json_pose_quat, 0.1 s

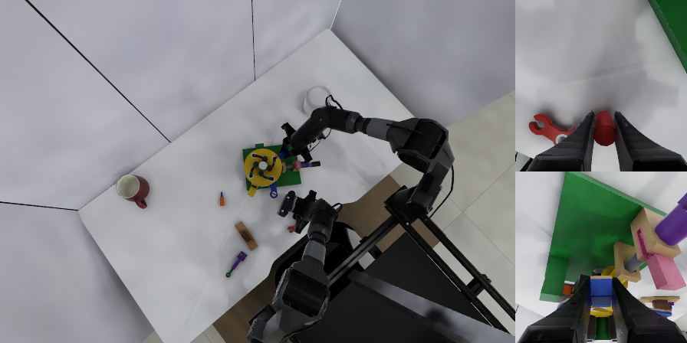R 374 -92 88, 8 50 -86, -99 13 -1, 18. L 198 -5 27, 18 10 -98, 45 -89 -1, 17. Camera 240 140 1022, 15 -12 -98, -63 -78 0
{"right": {"position": [0.374, -0.092, 0.088], "rotation": [0.201, -0.639, 0.723, 0.169], "gripper": 0.018}, "left": {"position": [0.198, -0.005, 0.027], "rotation": [0.030, -0.968, -0.229, -0.100], "gripper": 0.017}}

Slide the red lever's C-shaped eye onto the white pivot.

{"right": {"gripper": 0.008}, "left": {"position": [0.200, -0.008, 0.054], "rotation": [0.019, -0.971, -0.214, -0.103], "gripper": 0.002}}
